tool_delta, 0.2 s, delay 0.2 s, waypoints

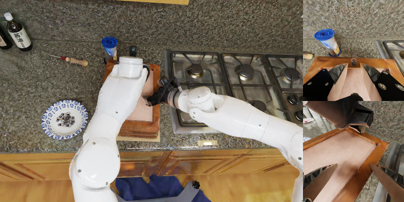R 80 751 498, -50 65 58, 76 0 65, 85. L -6 749 638, 2 69 72, 100 0 -3, 32. Camera 878, 9 86 51, 99 -11 0

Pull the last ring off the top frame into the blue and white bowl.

R486501504500496500499 L500500502500500500468
